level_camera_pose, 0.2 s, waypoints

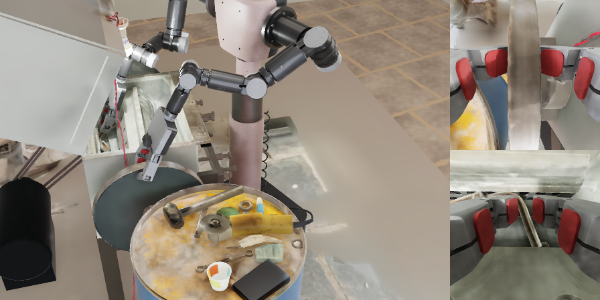R -551 1473 2066, -39 92 -7, -23 -3 97, 24. L -310 1304 1541, -45 88 -10, -23 -1 97, 12. Base. Head -10 60. Camera 1378, 0 61 79, 100 0 0
R362868766461592493477497597024 L422826635455588490477499597012 B500500500 E500500

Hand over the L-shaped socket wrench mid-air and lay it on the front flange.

R362869767460592494477497597024 L422826635455588490477499597010
